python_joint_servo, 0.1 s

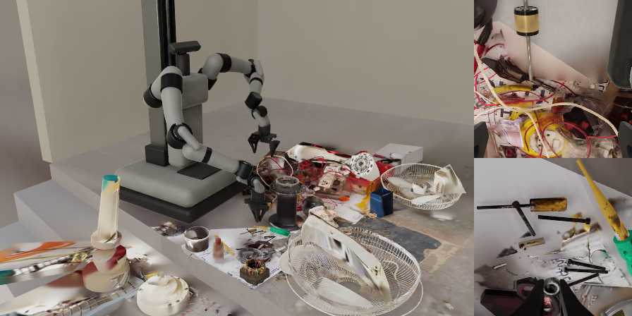R joints -36 26 -61 -75 -53 -17 -63, 436 -70 79, 1 0 -100, 48 88 0, 10. L joints -53 72 -75 -141 -6 59 -57, 298 185 274, -2 -1 -100, -100 -4 2, 89. Camera 1288 -1432 938, -54 77 -34, 82 58 0
right.servo_j([-0.627, 0.450, -1.064, -1.316, -0.925, -0.294, -1.107])
right.gripper.move(0.010)
left.servo_j([-0.930, 1.260, -1.303, -2.455, -0.102, 1.024, -0.992])
left.gripper.move(0.089)

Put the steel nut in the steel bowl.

right.servo_j([-0.629, 0.454, -1.067, -1.317, -0.917, -0.293, -1.114])
right.gripper.move(0.000)
